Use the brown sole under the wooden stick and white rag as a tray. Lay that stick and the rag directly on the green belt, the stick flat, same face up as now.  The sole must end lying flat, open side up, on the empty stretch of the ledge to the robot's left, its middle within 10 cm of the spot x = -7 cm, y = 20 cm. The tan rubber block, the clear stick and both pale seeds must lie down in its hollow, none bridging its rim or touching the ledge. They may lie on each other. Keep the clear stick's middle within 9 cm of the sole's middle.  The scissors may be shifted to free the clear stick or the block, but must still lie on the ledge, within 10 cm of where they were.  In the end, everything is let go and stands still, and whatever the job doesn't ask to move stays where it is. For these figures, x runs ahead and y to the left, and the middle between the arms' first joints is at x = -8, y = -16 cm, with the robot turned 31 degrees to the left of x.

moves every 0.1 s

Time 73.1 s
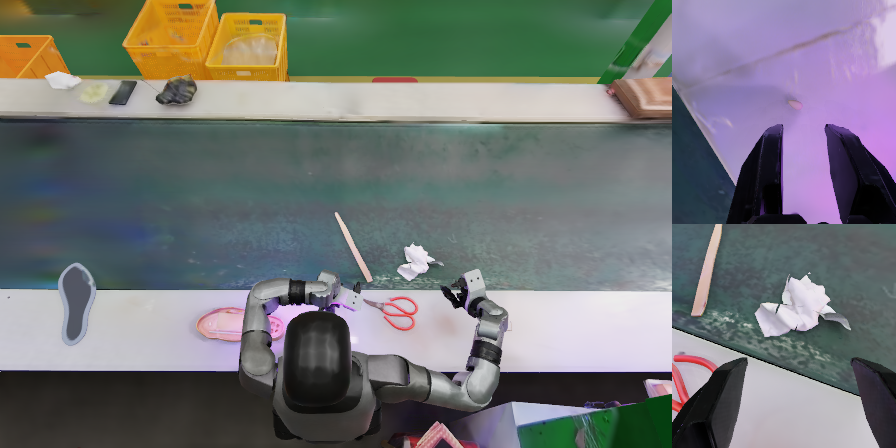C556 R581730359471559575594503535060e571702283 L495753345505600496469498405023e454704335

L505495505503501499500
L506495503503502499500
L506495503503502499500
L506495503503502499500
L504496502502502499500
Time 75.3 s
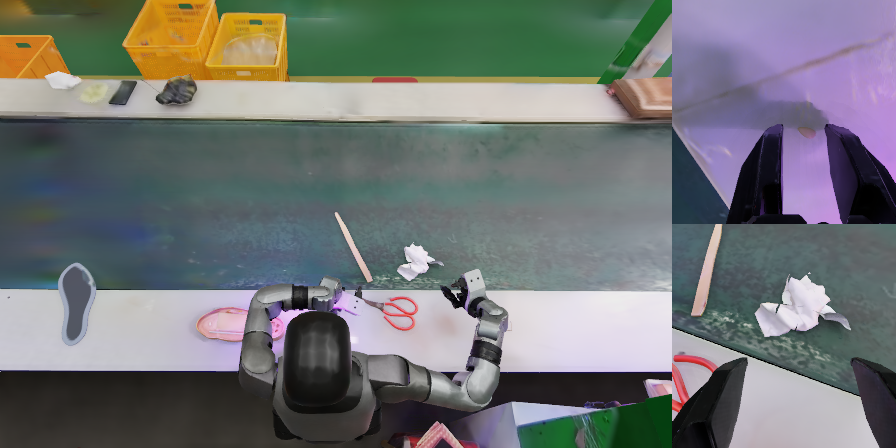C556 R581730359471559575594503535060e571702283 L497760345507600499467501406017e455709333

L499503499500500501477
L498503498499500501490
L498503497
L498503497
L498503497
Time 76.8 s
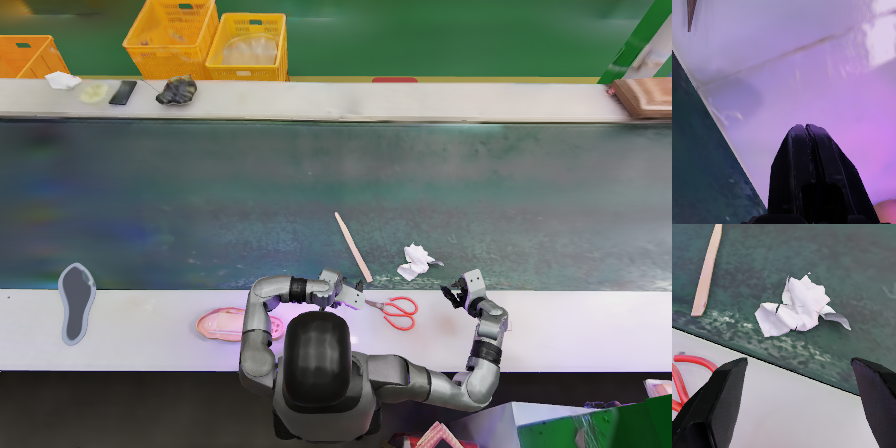C556 R581730359471559575594503535060e571702283 L496748344505600498467500406000e455700335

L501496502
L501496502
L501498501
hold
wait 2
L500505500499494496514
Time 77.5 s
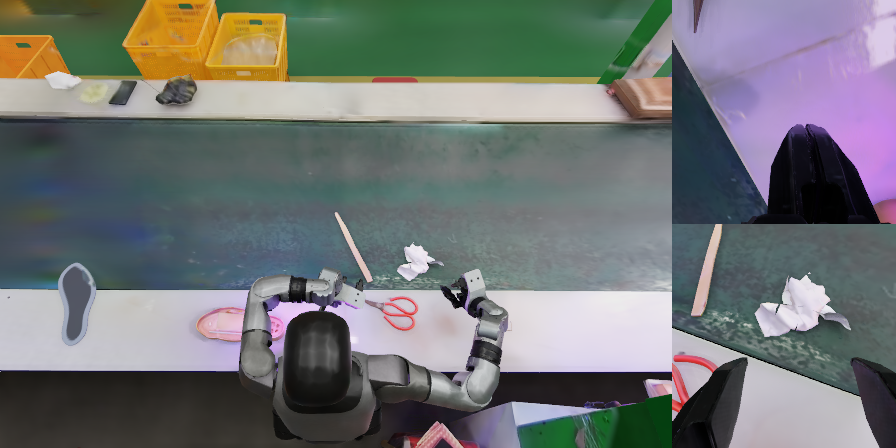C556 R581730359471559575594503535060e571702283 L497747345507600498468501405002e455701335

L499510501498488492514
L499513501498486490522
L499511502499487491514
L500506502500492494507
L500502502501496497500
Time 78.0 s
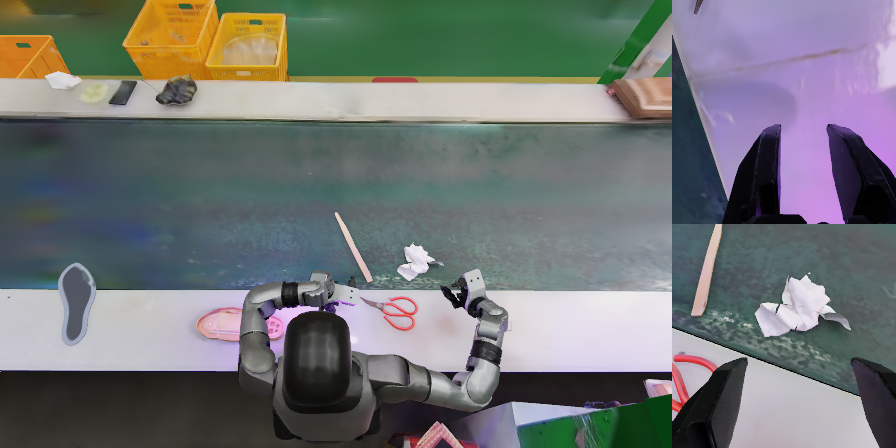C556 R581730359471559575594503535060e571702283 L496752344518598496484499401025e451708333

hold
hold
hold
hold
hold
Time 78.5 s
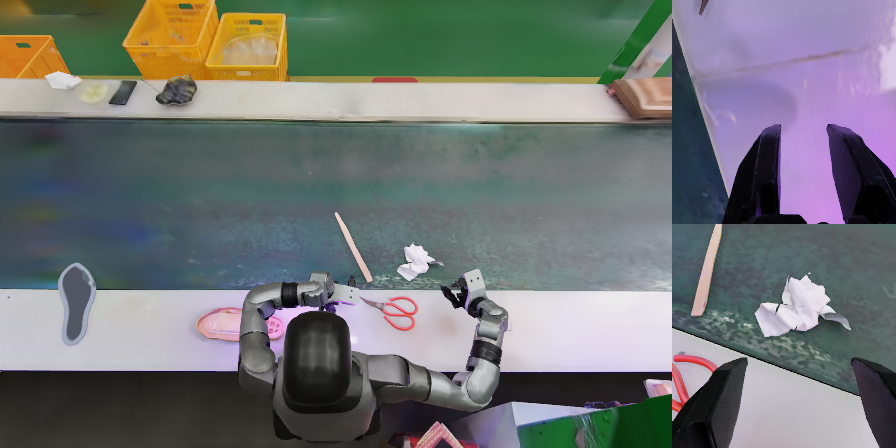C556 R581730359471559575594503535060e571702283 L496752345519598497485500401025e450708333

hold
hold
L489496502500500501510
L478492504500500502510
L465486505500501503520
L461482504500503503515
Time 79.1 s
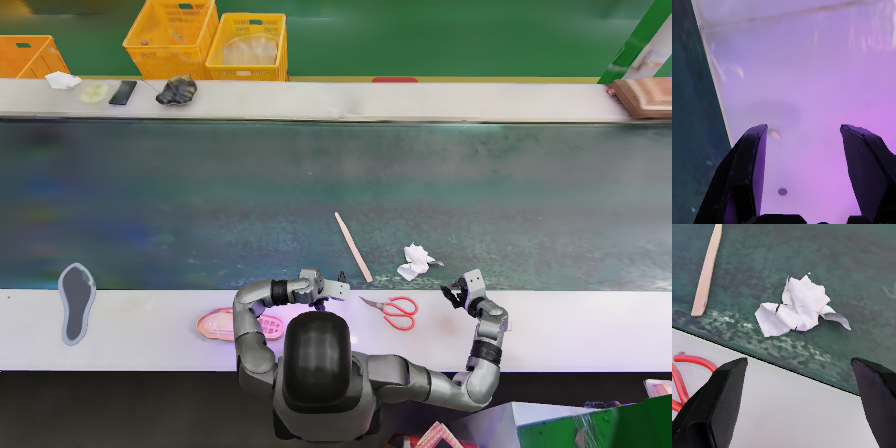C556 R581730359471559575594503535060e571702283 L486749348515599499487501401045e443705332

L458480504500503503522
L459481503499503502515
L468485502499503502515
L476487502499503501508
L490492501
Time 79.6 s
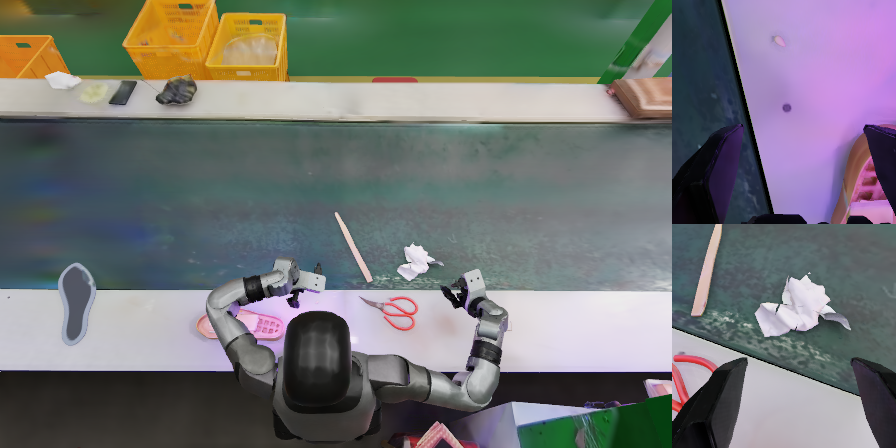C556 R581730359471559575594503535060e571702283 L470742351511599500485501401069e431697328

L496496500e497492498
L501498500e500494500
hold
hold
hold
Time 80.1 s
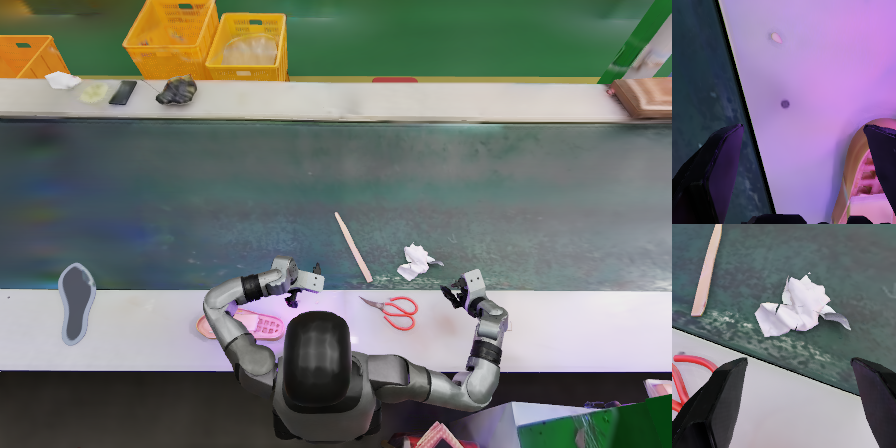C556 R581730359471559575594503535060e571702283 L470741350511599499483501401069e430695327

hold
hold
hold
L507506502500493495488
L515512504499487491488
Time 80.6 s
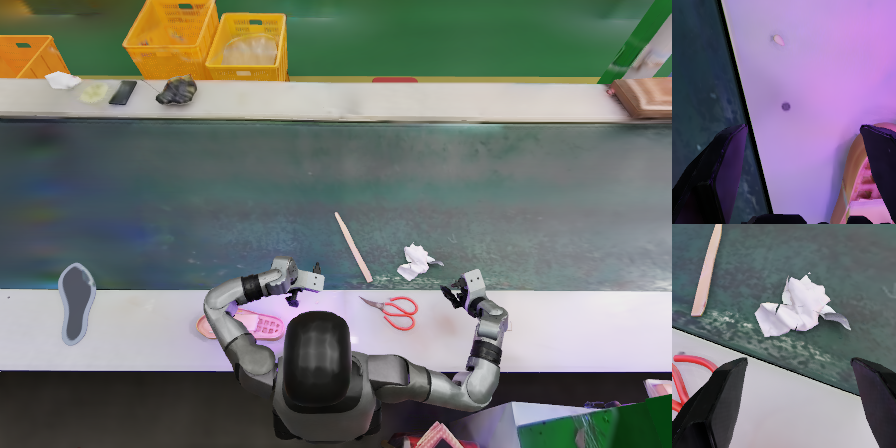C556 R581730359471559575594503535060e571702283 L471743350514599499488500401062e431698327

L525520506500478484470
L531523509501473481476
L526519509502475483477
L519511510504480487488
L509504507503488493494
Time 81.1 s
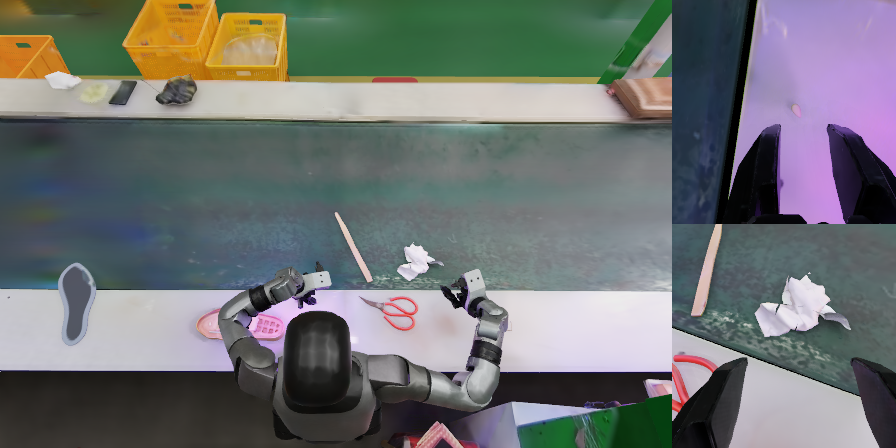C556 R581730359471559575594503535060e571702283 L482752352536593506521499402025e434712326

L504500503502495497500
L502498501
L502499499
L502499499
L502499499
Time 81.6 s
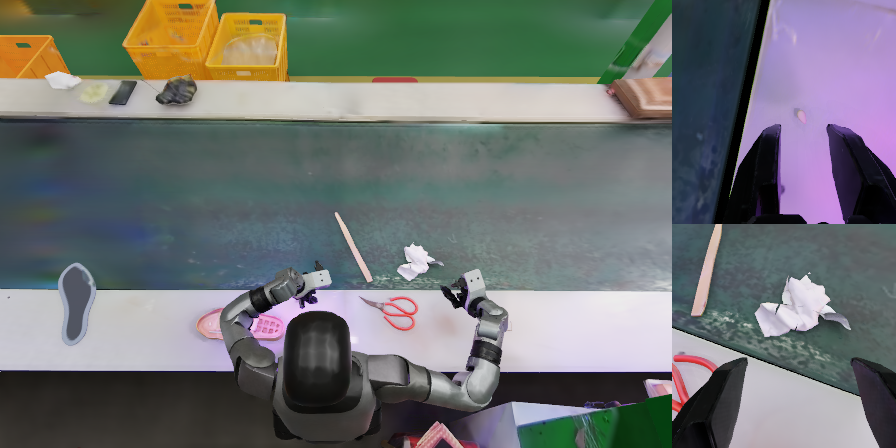C556 R581730359471559575594503535060e571702283 L482752353537593509524500403025e435714325

L502499499
hold
hold
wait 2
L501508500500498500500
L502516501500496500500
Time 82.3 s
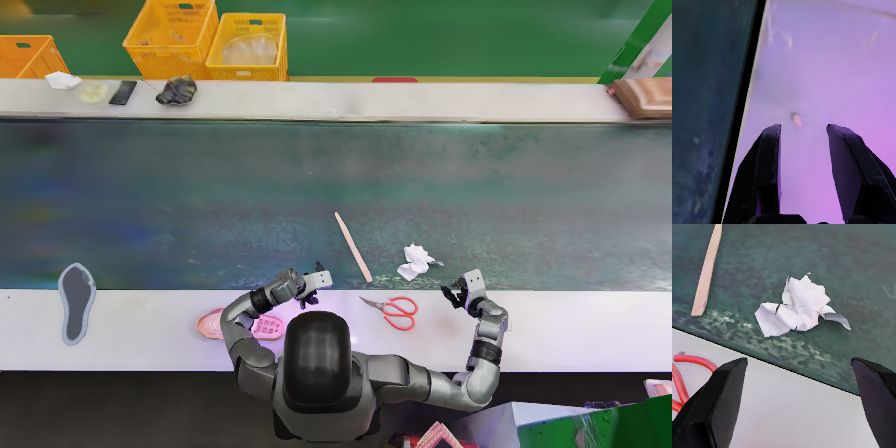C556 R581730359471559575594503535060e571702283 L483753352537592508524499403025e435715325

L501519502500495500494
L499516504501496500494
L499512503
L499510503
L499509502
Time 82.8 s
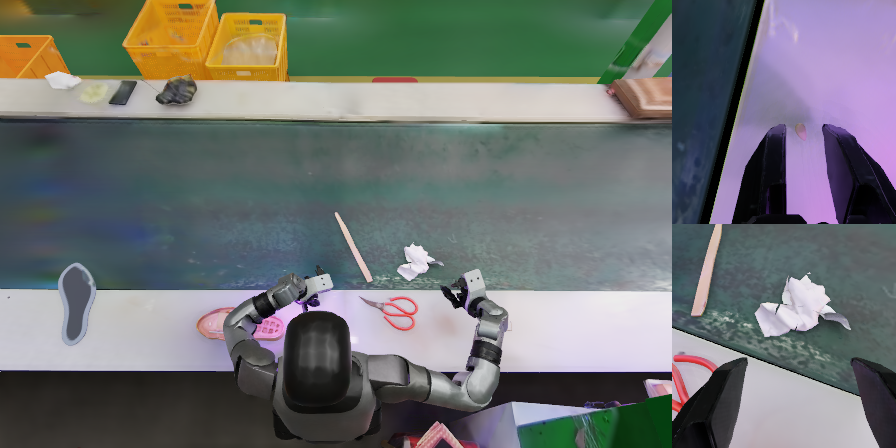C556 R581730359471559575594503535060e571702283 L484759353538592510528499404020e436719323

L499509501
L499507500
L499504500
L498504499
L498504499
L498504499
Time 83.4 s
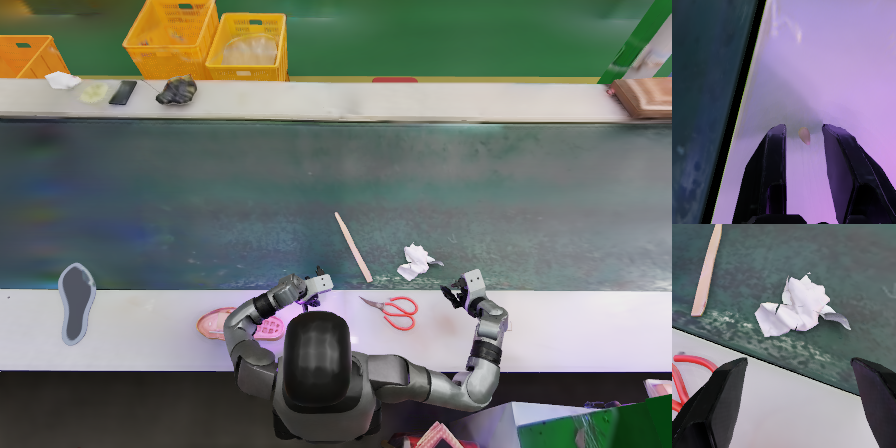C556 R581730359471559575594503535060e571702283 L484760353538592511527500404020e437719322

L498504499
L498504499
L498504499
L498504498
L498504498
L498504498
L498504498
L498504498
L497502498
L496500497
L496501497
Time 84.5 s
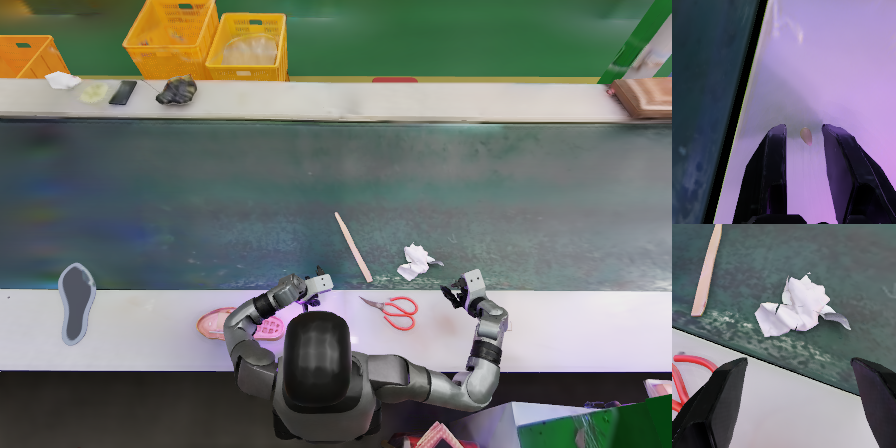C556 R581730359471559575594503535060e571702283 L484760353538592511527500404020e437719322

L497502498
L498503498
L498502498
L498502498499499501481
L498502498499499501481
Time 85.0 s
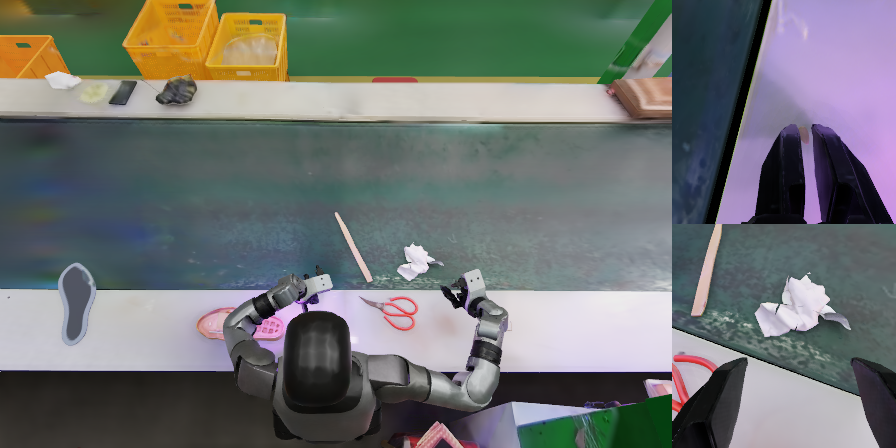C556 R581730359471559575594503535060e571702283 L483760354537592512528502404006e436719322

L499503497498500501493
L499502497
L499502497
L499502497
L500493498
